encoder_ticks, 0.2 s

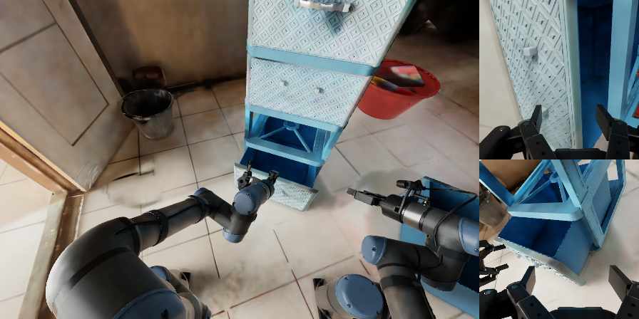R joints -100 -46 -146 -30 124 6, 315 -374 324, 71 43 -56, 17 -88 -45, 87. L joints -123 -91 -132 1 91 -94, 396 -84 229, 63 -39 -67, 59 -32 74, 68. Camera -58 47 973, 62 2 -79, 4 -100 0
906,1525,382,1712,3454,2113,87,647,1010,542,2061,3085,981,68

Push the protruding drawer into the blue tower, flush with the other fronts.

906,1525,382,1712,3454,2113,87,658,925,490,2276,3066,1009,28
